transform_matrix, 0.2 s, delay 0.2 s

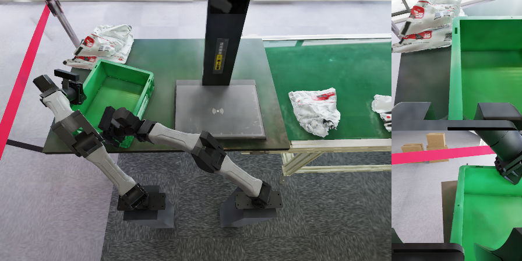R 263 394 103, 13 91 -40, 99 -15 -1, 61. L 475 564 103, 78 -13 -61, -25 -96 -11, 15. Camera -140 34 914, 47 -2 -88, -2 -100 1
right matrix: 0.067 0.989 0.133 0.263 0.396 -0.148 0.906 0.394 0.916 -0.008 -0.402 0.103; gripper: 0.061
left matrix: 0.568 -0.250 0.784 0.475 -0.241 -0.962 -0.131 0.564 0.787 -0.115 -0.607 0.103; gripper: 0.015

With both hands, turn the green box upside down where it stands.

right matrix: 0.084 0.976 0.202 0.263 0.342 -0.219 0.914 0.401 0.936 -0.008 -0.353 0.111; gripper: 0.055
left matrix: 0.485 -0.280 0.828 0.482 -0.367 -0.925 -0.098 0.546 0.794 -0.257 -0.552 0.152; gripper: 0.000
